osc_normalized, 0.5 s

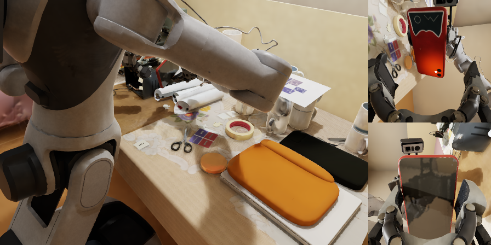R 369 33 220, -2 99 -15, 16 -15 -98, 84. L 318 100 234, 53 -84 -12, -8 -19 98, 106. Camera -315 -660 617, 61 56 -56, 68 -73 1

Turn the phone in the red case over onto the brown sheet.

[0.049, -0.022, 0.048, 0.147, 0.133, -0.104, 0.00, -0.025, -0.122, -0.003, -0.166, 0.062, -0.018, -0.76]
